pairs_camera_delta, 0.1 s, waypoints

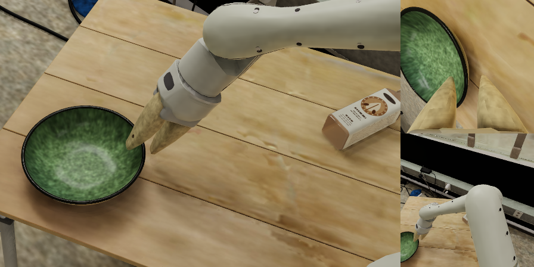R -98 17 1014, -59 62 52, 76 19 63, 41. Camera 853, 11 -62 -78

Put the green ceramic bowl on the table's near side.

position x=-3 y=+4 z=+3 rotation rx=+0.2 ry=+0.4 rz=-0.4 grip=+1
